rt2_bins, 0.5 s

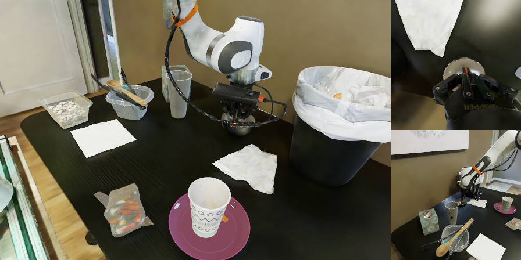R 715 -48 56, 10 5 -99, -41 91 0, 8. Camera 119 -489 498, 56 61 -56, 76 -65 5

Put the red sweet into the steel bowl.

0 129 129 122 128 128 128 255
